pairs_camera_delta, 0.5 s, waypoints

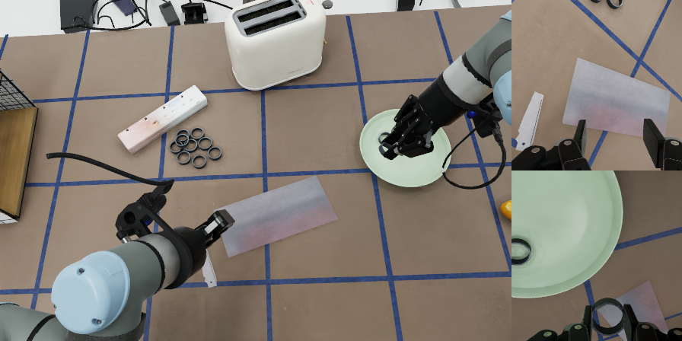R 265 -45 776, -43 54 73, -12 76 -63, 31. L -70 108 697, 32 -9 94, 69 -66 -29, 54. Camera 813, -6 -42 -90

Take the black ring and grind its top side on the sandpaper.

R: position x=-130 y=-6 z=-80 rotation rx=-6.1 ry=-43.4 rz=-4.1 grip=-31 | L: position x=+37 y=-59 z=-50 rotation rx=+26.2 ry=+11.9 rz=-27.8 grip=+1
